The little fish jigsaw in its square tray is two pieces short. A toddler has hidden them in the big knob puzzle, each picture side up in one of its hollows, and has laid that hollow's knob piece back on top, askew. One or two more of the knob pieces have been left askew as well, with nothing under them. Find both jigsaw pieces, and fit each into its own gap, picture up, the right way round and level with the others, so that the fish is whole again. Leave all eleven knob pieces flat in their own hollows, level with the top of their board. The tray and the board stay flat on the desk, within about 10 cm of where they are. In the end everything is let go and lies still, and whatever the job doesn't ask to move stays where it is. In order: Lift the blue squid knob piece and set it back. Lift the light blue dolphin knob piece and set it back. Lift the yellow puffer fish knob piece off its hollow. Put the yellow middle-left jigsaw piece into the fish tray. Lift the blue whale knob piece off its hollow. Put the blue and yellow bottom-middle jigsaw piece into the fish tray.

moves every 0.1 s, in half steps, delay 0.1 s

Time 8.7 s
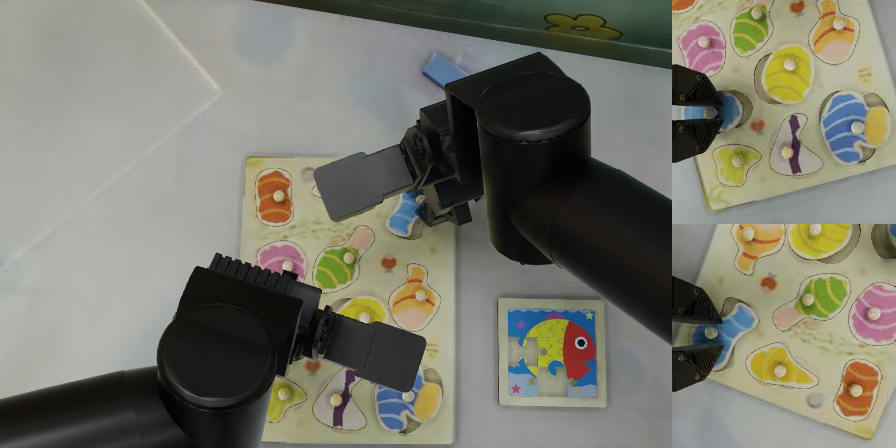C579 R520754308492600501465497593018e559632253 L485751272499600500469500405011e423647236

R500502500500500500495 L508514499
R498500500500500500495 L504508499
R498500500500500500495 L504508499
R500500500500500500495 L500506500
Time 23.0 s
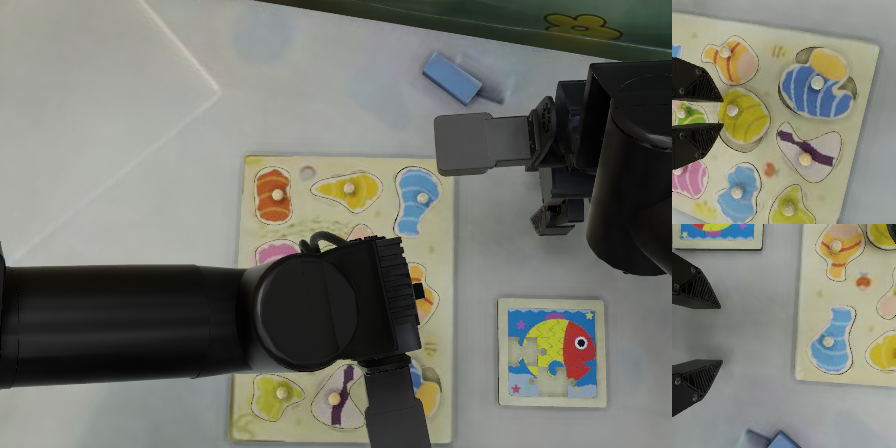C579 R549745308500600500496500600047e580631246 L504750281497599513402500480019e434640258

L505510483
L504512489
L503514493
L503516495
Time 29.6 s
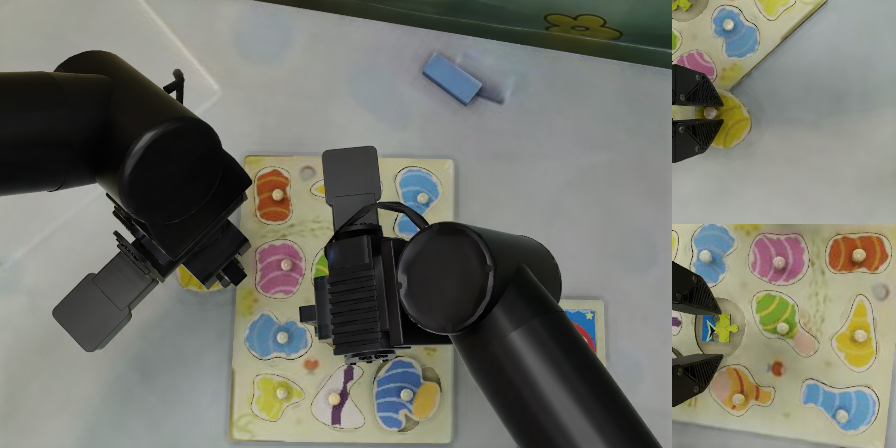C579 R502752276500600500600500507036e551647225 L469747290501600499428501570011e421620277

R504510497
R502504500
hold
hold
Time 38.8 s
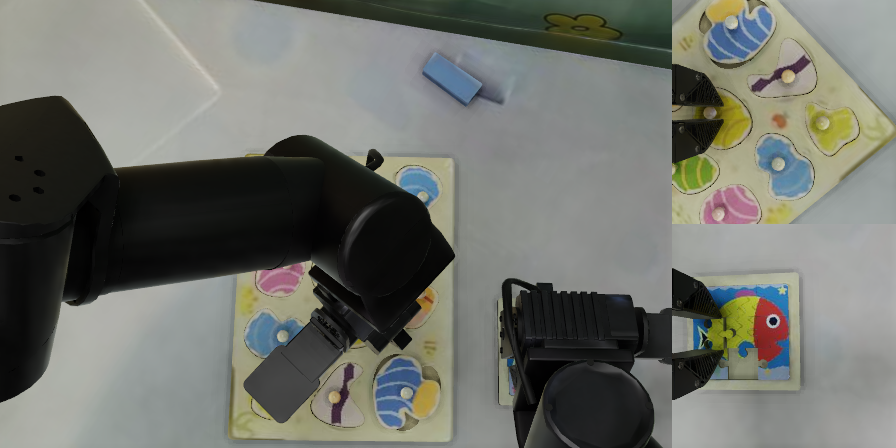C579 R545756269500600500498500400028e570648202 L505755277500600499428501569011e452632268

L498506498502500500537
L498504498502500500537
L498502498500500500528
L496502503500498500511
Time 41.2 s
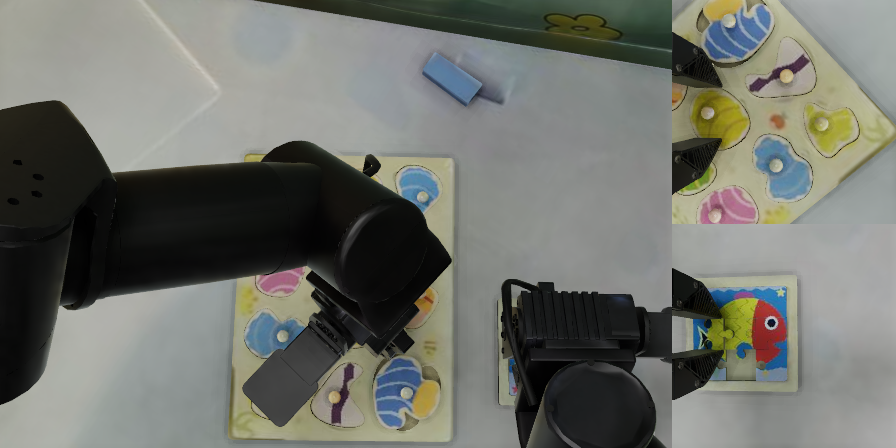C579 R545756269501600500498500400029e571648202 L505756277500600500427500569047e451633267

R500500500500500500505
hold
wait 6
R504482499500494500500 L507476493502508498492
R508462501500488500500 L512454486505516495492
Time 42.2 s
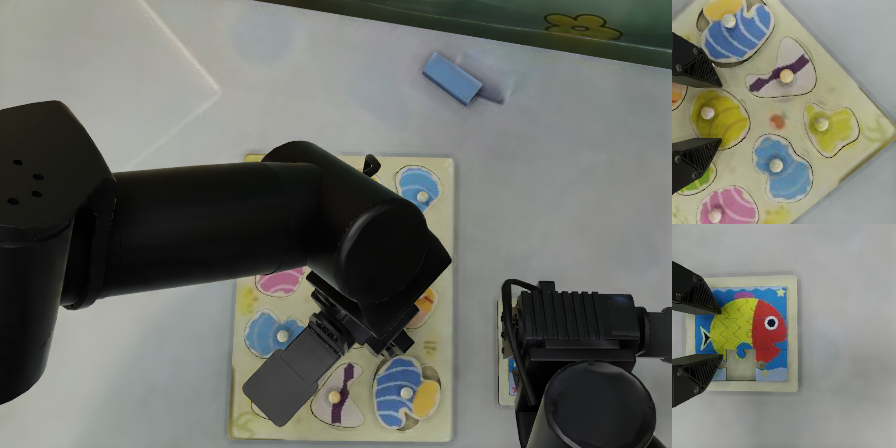C579 R545755269501600500499500400036e572648202 L505755276500600500428500569046e451633268

R529464504500484500500 L530464471507520493484
R541478504500482500500 L540484459507520493484
R547484503500484500500 L541496453505518493484
R533488503500488500500 L534496460503514493487
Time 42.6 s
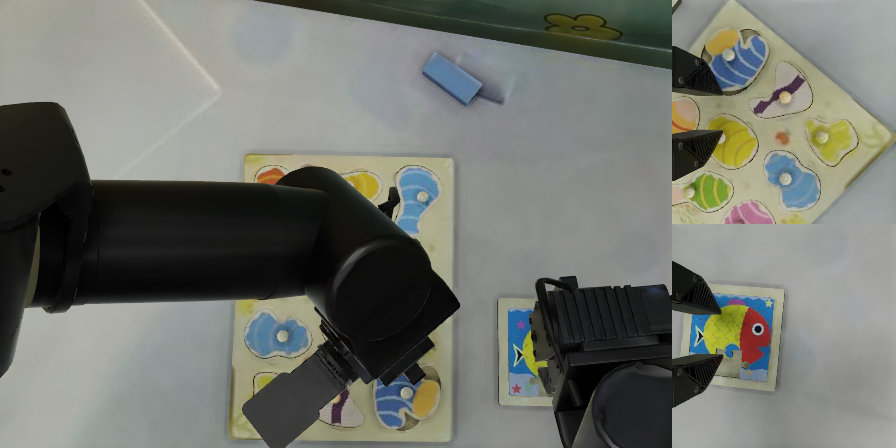C579 R551749270500600500510500401036e580645201 L510750271505600504437500578029e447633268

R527492504500490500500 L528498469503512495492
R523494505500490500500 L525498476503512495500
R523494507502492500500 L523498478503512495500
R517496505502492500500 L519498481501510496500e502510486
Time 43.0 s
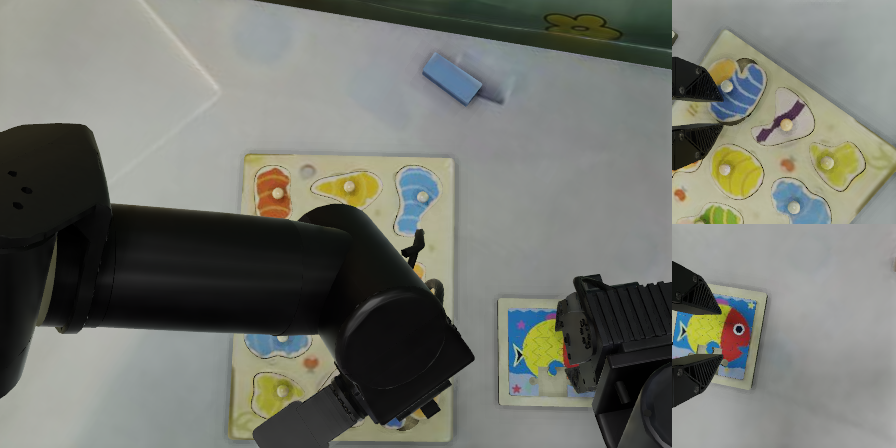C579 R556748270500600500517500402036e585643201 L515750265508599506444500583020e448634267

R514498502500494500500 L516498483501508496500e502512486
R512498502500494500500 L515498479
R513496504 L512500484500506498500
R513496504500494500500 L514498488502508498500
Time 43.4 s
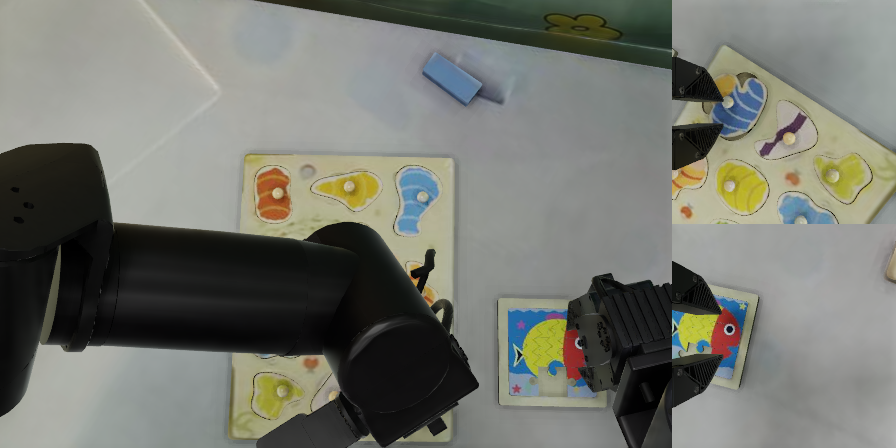C579 R559747270500600500522500402036e588642201 L517750262511599506448500585020e449635265

R509496505 L513498490502506498500
R507498505 L509498495
L506498497
L506498497
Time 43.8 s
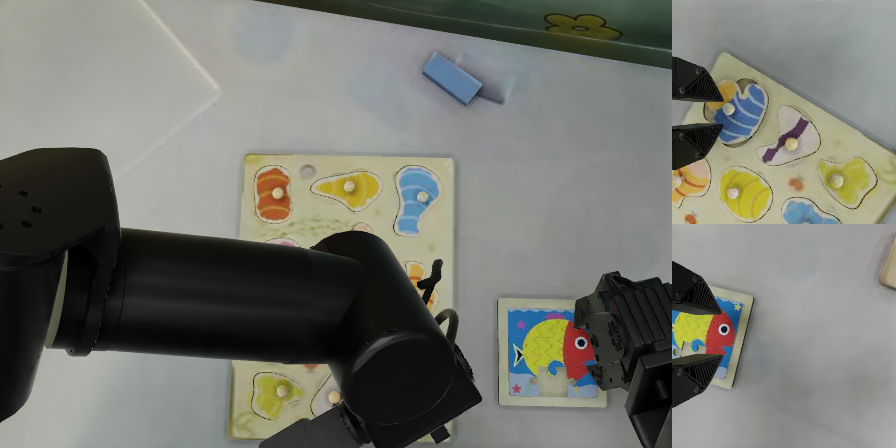C579 R560747271500600500524500403036e590641201 L519750261512599507450500587020e449635264

L506498497
L506498497
L506498499
L504498499
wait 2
L495504497
L491508493
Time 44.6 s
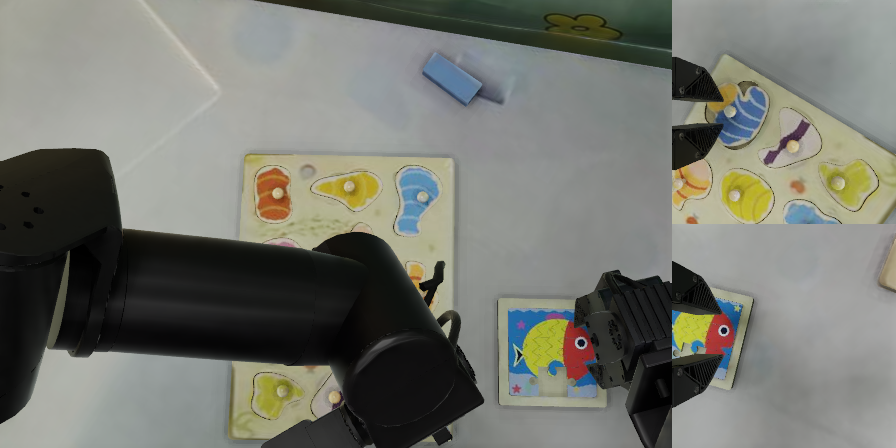C579 R561747271500600500524500403036e590641201 L519750261512599507450500587020e449636264

L486512490
L489510492
L491512495
L494514499
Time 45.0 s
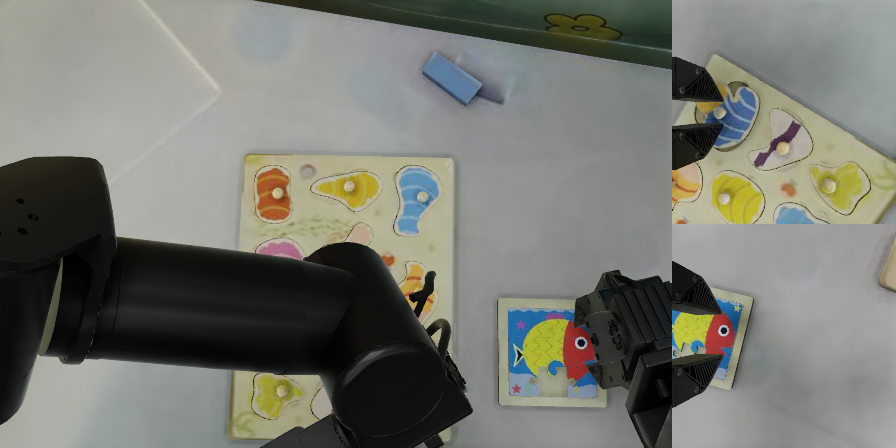C579 R561747271500600500524500403036e590641201 L517752259512599507450500587020e448636264

L494516499
L500510498502500500495e500510486
L502504498500500500495e498510486
L499500494498500500495
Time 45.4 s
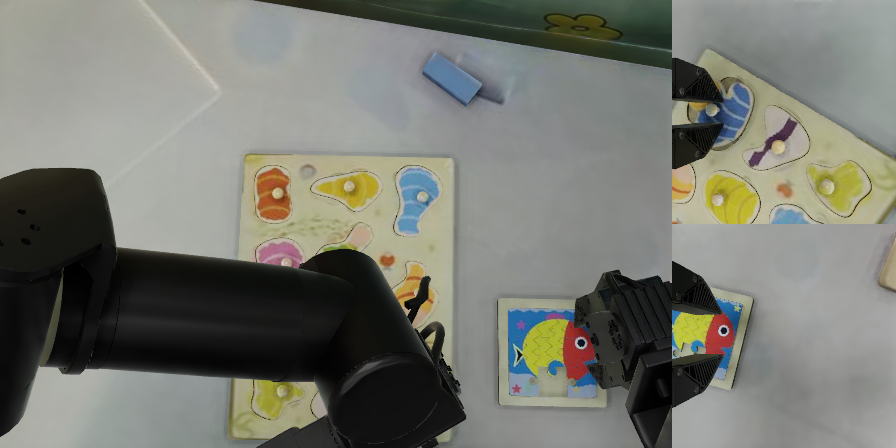C579 R561747271500600500524500403036e590641201 L517754259512599508451500587018e448637262

L498500500500500500495
L498500500500500502495
L498500500500500502495
L500500500500500500495
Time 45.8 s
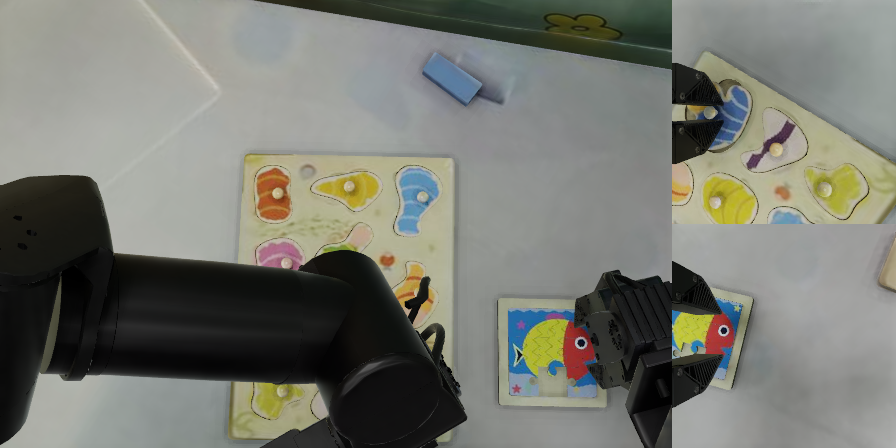C579 R561747271500600500524500403036e590641201 L517754259512599507451500587012e448638261

L500500500500500500495
L500500500500500500495
L500500500500500500495
L503488506498490502508
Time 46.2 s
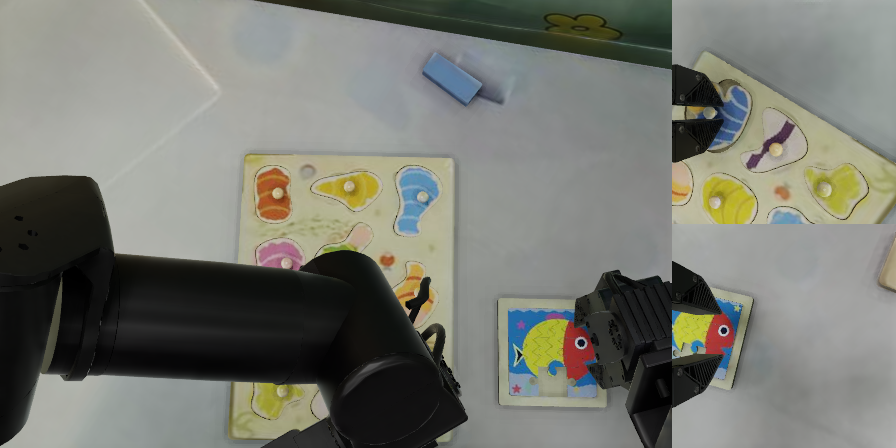C579 R561747271500600500524500403036e590641201 L517754259512599507451500587011e448638261

L508476511497480505500
L513472520495472507500
L516476524493468507500
L520476525493468507500
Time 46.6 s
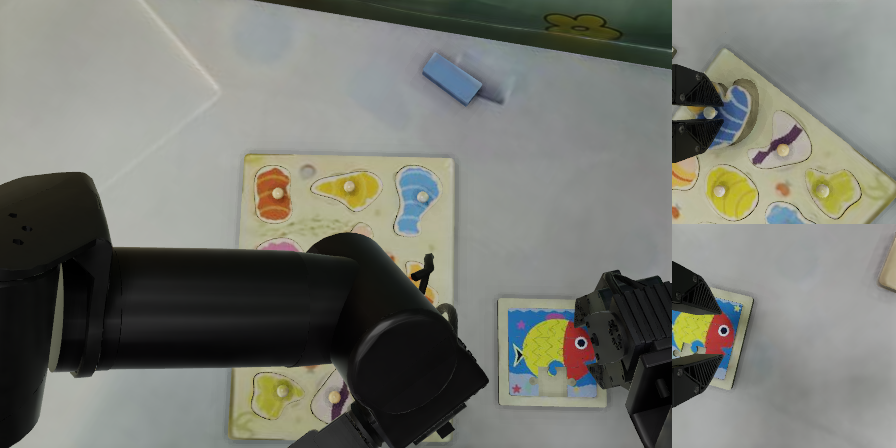C579 R561747271500600500524500403036e590641201 L518750262507600506438500578011e449638261

L520476525493468507500
L522476523493468505500
L520478523493466505500
L512488514496480503500
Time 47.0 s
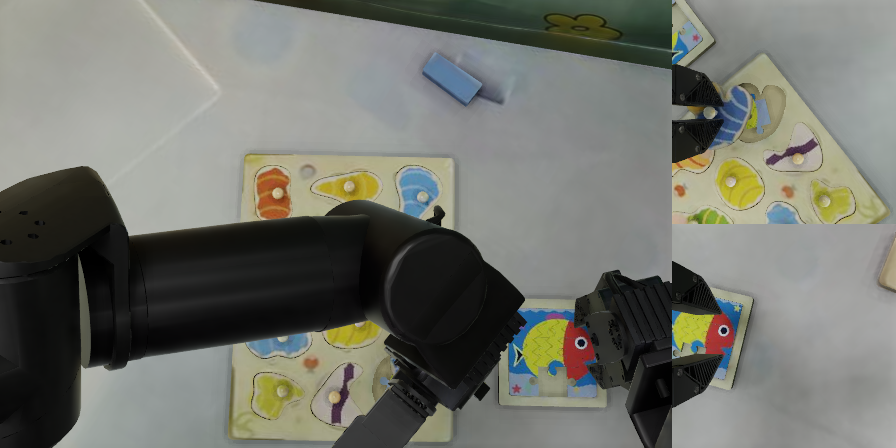C579 R561747271500600500524500403036e590641201 L521745266501600501421500561011e454637261

L507496505
hold
hold
hold
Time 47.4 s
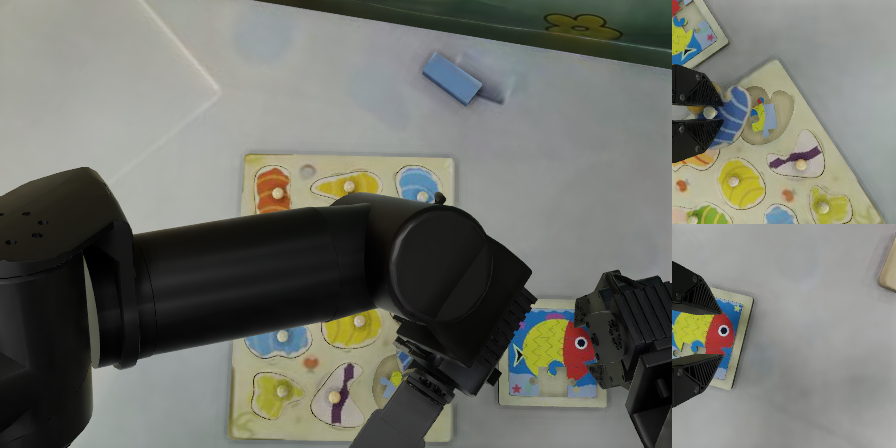C579 R561747271500600500524500403036e589641201 L522744268500600500418500557011e454637261

R472502492500514500500 L482502515
R447504486500530500500 L462504530
R418504480498530502500 L444506545498500502500
R418504478498526502500 L443504549
R418504480500524502500 L443504551
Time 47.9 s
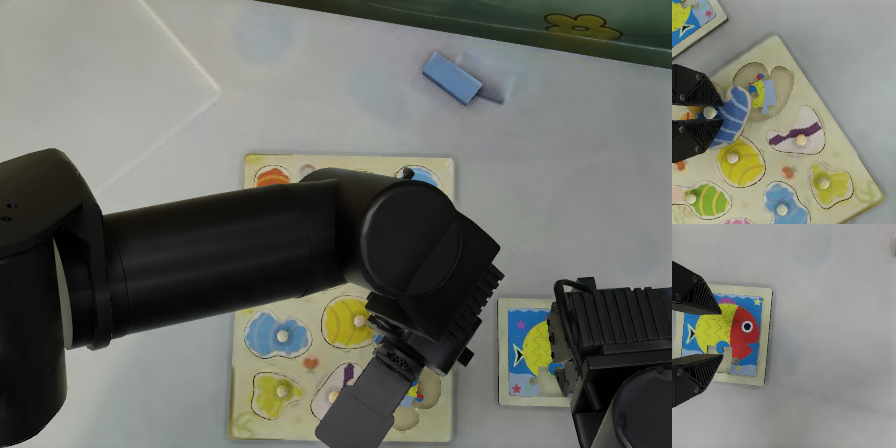C579 R551747269501600500506500400036e581645199 L515745273500600499418500557011e450636263

R447504484500514502500 L462502532
R445504484498514502500 L462502532
R441504485500522500500 L455502537
R416504479499522504500 L439504550
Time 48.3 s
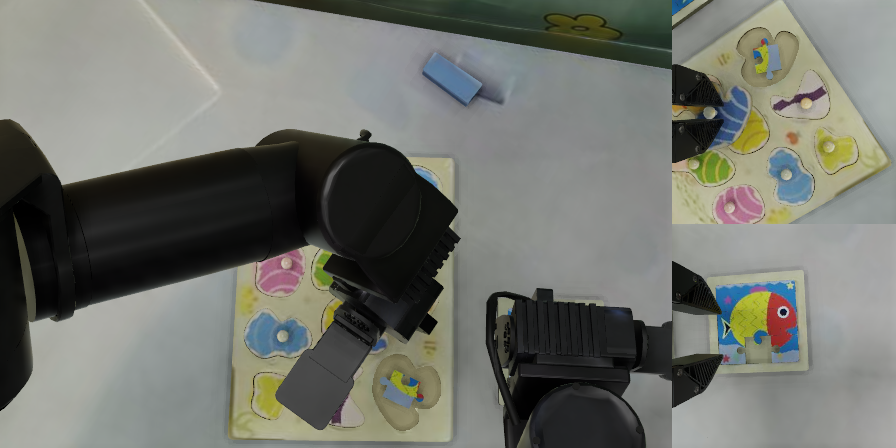C579 R541748267501600501492501400036e570648198 L507746279500600499418501557011e446635266

R445504482498514502500 L459504533
R447504486500514500500 L464502528
R443504487500520500500 L464502526500502502500
R432502482498518502500e455504513 L460504532
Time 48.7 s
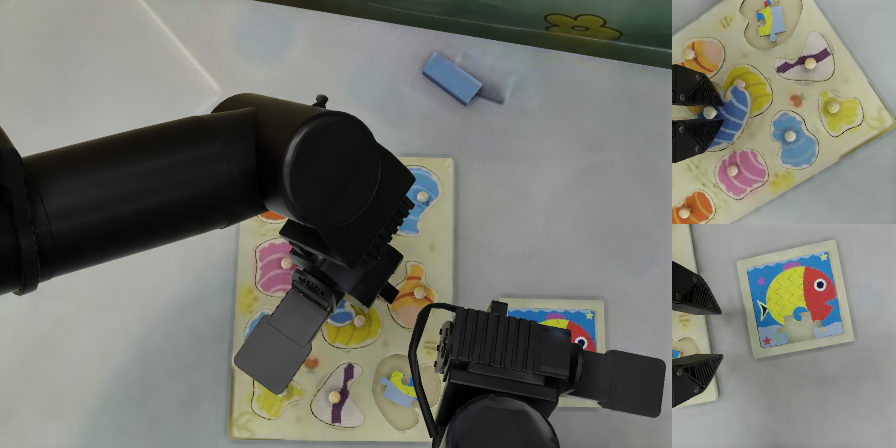C579 R527749263500600501477501403036e559650198 L498747287500600500418500557011e441633269

R449502486498514500500e472502516 L469502525
R469500497500506500500 L478500516
R473504498500508502500 L482502513
R479510495500512500500 L485502510
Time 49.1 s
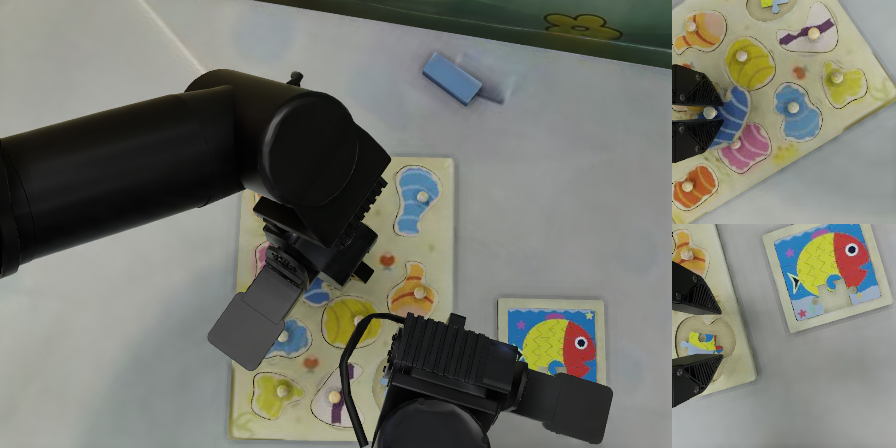C579 R520750262500600500470500405036e553650200 L495747290499600500418500557011e440631270

R477512493500512500500e486500516 L483500511
R481510493498510502500e497500521 L485500508
R488504502502506500500 L487500508
R490506500502508500500 L489500506
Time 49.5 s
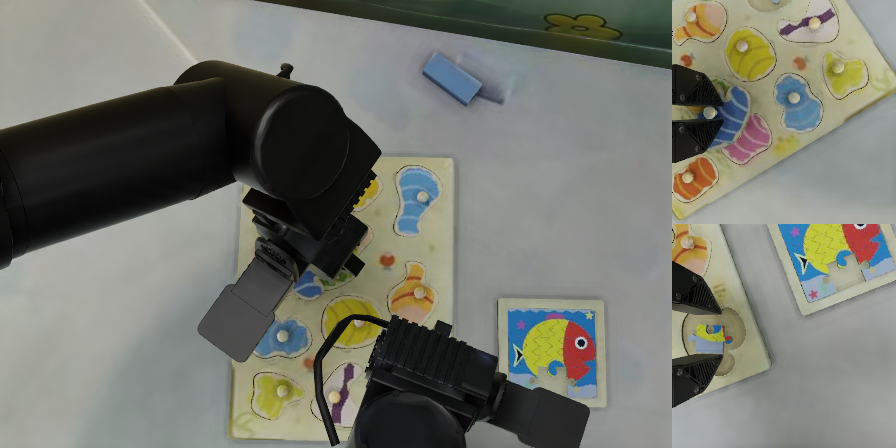C579 R517752261500600501462501407036e550650202 L493747292499600500418500557011e439631271

R481508493498508500500 L489502506498500502500
R485508494498508500500e495500519 L489502506
R488504498e507500521 L495500507
R499498506
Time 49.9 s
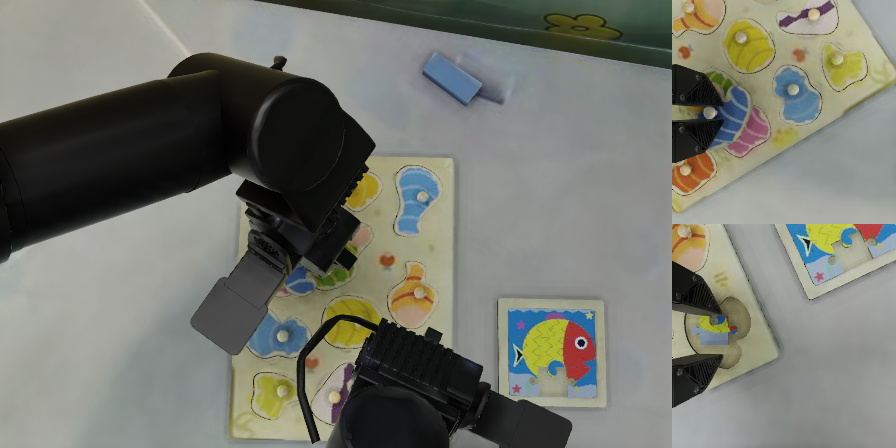C579 R514754259499600499458499409036e548650204 L491748293498600499418499557011e439630271

R499498504
hold
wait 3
R500504500
R500510502
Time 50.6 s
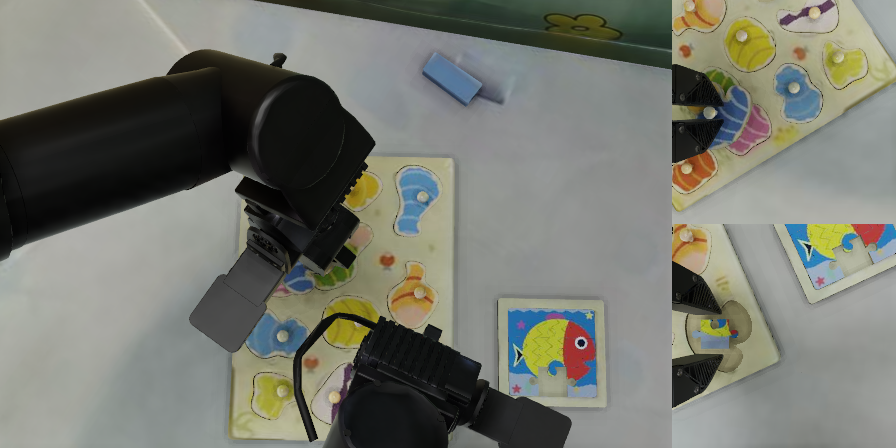C579 R514754260500600500458500409036e548650205 L491748293498600499418499557011e439630271

R500510500
R498510500
R496512501e507500519
R498508500e511500521
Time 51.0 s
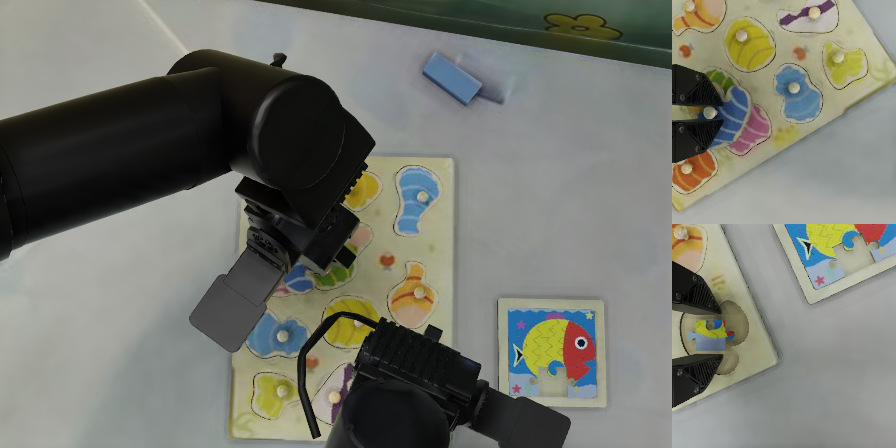C579 R514756260500600500458500409036e548650205 L491748293498600499418499557011e439630271

R500500500500500500500
R500500500500500500500
hold
hold
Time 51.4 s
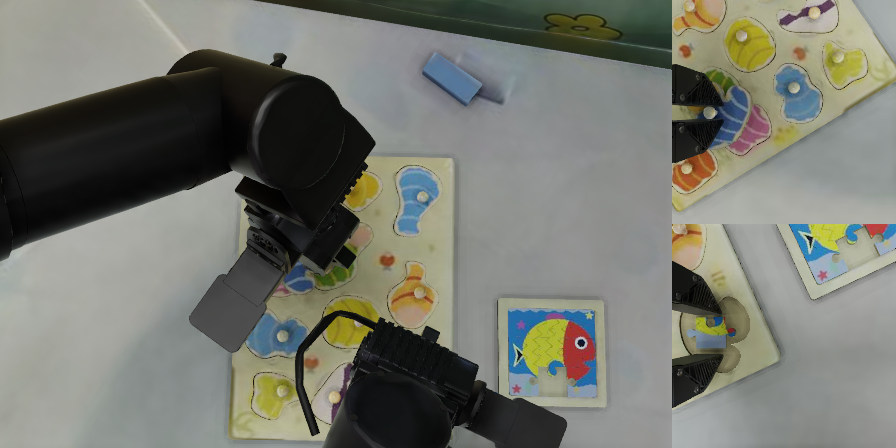C579 R514756260499600500458499409036e549650207 L491748293498600499418499557011e439630271

hold
R502502502
R502502502500498498500
R502502502
R500502500
R498502500
R496504501e510500513
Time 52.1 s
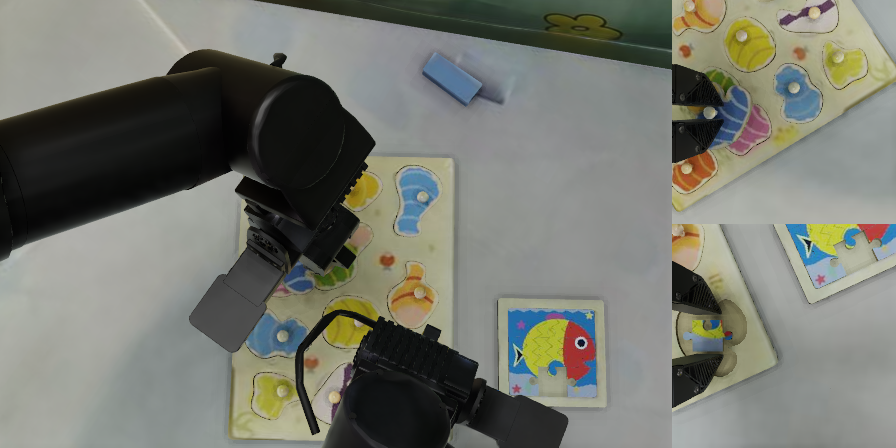C579 R514757260501600500458500409036e549650208 L491748293498600499418499557011e439630271

R496504501e513500516
R500500500500500500500
R500500500
R500498500
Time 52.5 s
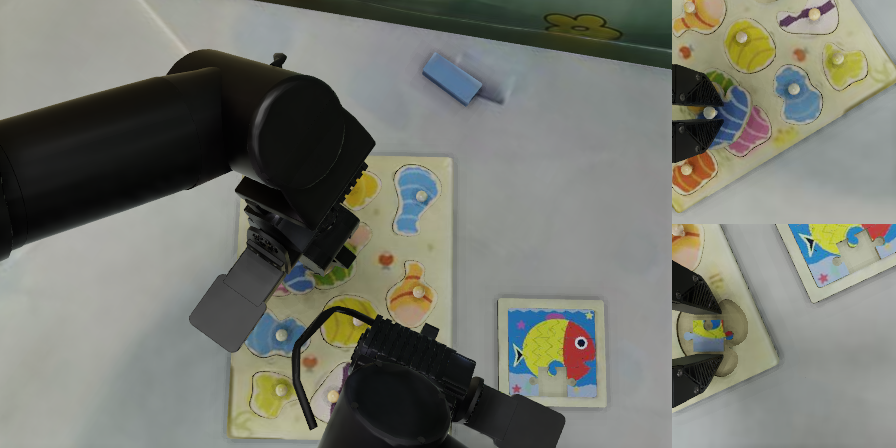C579 R514757260500600500458500409037e550650210 L491748293498600499418499557011e439630271

R500496498
hold
hold
hold
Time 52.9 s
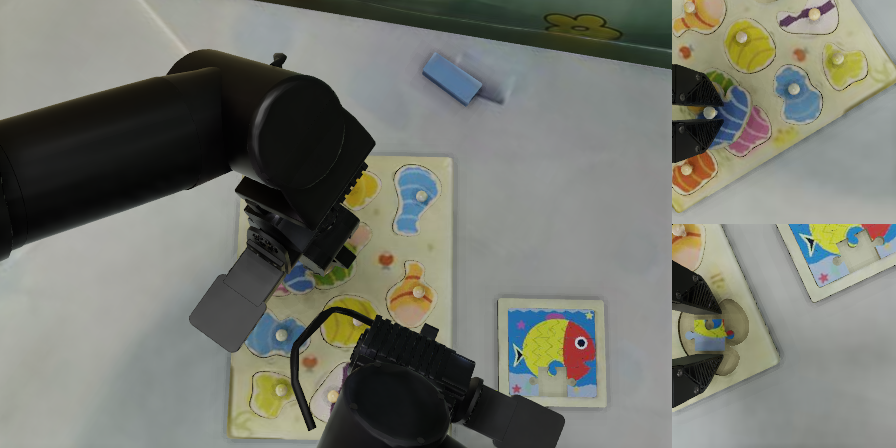C579 R514757260500600500458500409037e550650210 L491748293498600499418499557011e439630271

hold
R502500500500500500495
R502500500500500500495
R500500498500500500495
R498500498500500500495
R500502498500500500495
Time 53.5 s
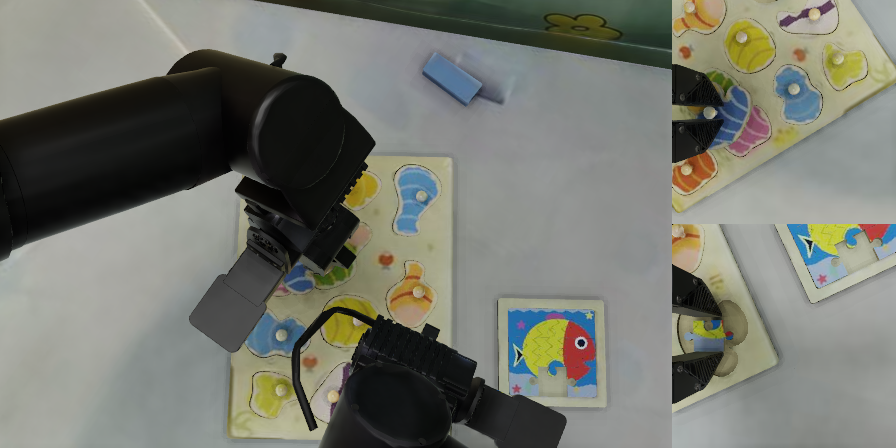C579 R514757260500600500458500409032e551650210 L491748293498600499418499557011e439630271

R500500500500500500495
R498500500500500500495
R498500500500500500495
R500500500500500500495
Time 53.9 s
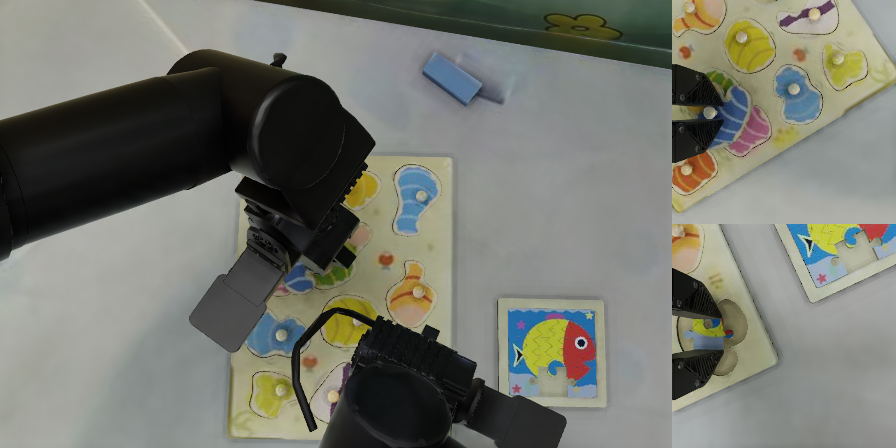C579 R514757260500600500458500409028e551650210 L491748293498600499418499557011e439630271

R500500500500500500495
R498494500500494500508
R498486500500488500500
R500478502500474500500
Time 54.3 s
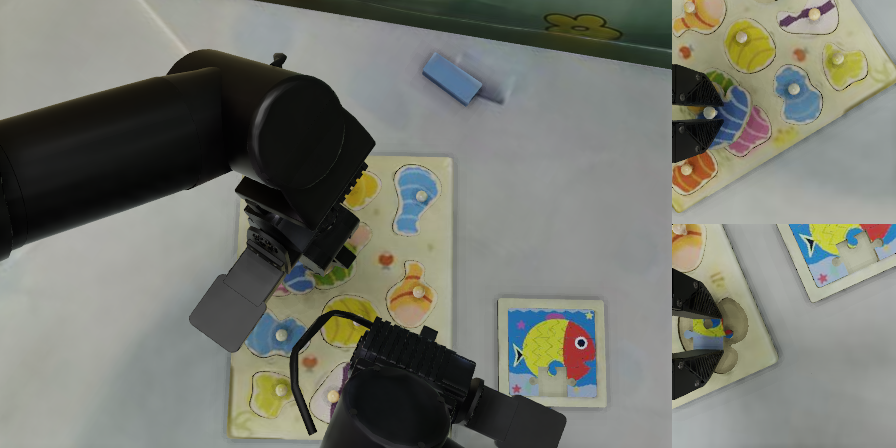C579 R514756260500600499460499408028e552650211 L491748293498600499418499557011e439630271

R503474504500464500500
R503476508502460500500
R501480508502458500500
R501488504502476500500
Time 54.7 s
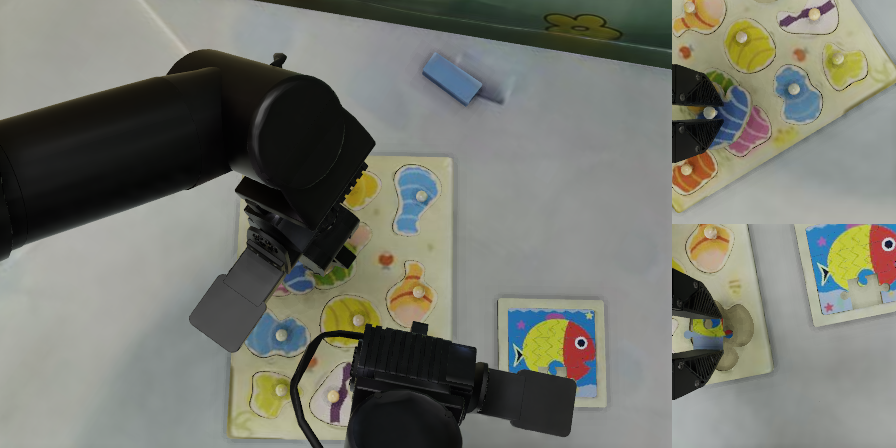C579 R514751259500600499488499401028e560649214 L491748293498600499418499557011e439630271

R501496506502492500500
hold
hold
hold
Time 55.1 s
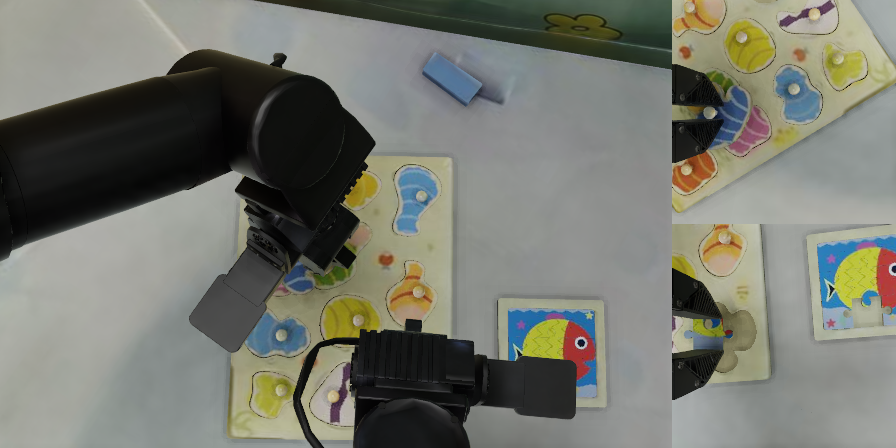C579 R514750260500600500491500400028e563649215 L491748293498600499418499557011e439630271

hold
R522500501
R545500501500498500500
R565500502 L513498482
R569498501500498500500 L525498464
R561498501 L530500459
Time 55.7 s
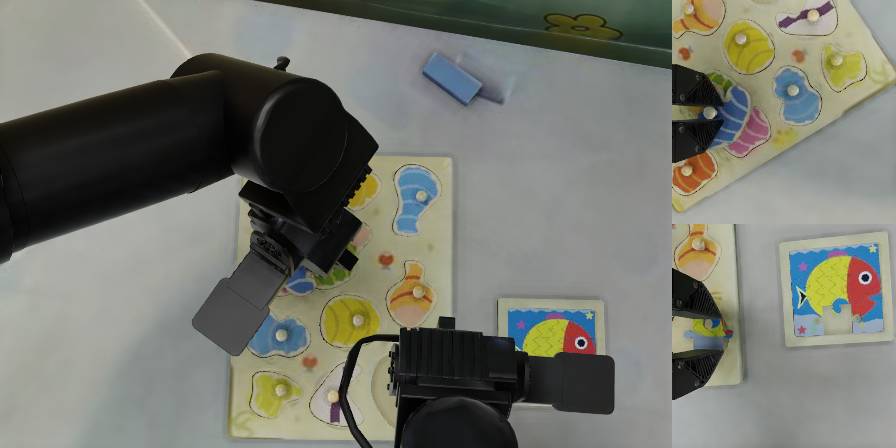C579 R523750261501600500493500400028e570648214 L492747291497600500418498557011e439631271

R555498502500498500500 L535500452
R557498501 L544498445
R565498502500498500500 L550500434
R541500502 L532500457
